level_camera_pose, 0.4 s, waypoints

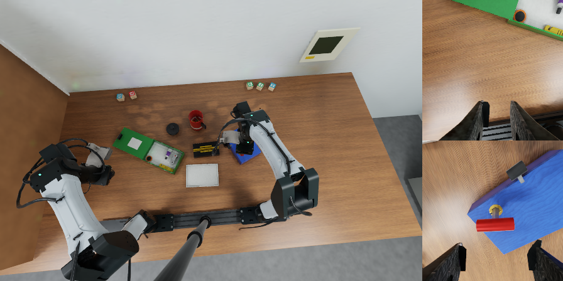R 134 749 247, 1 100 -2, 13 2 99, 63. L -398 682 116, 3 98 20, 99 -1 -12, 26. Camera 896, -1 94 34, 100 1 0
R534687312501600498513502599063 L400671279503598520599499488026

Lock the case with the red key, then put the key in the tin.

R535691311500600500495500600064
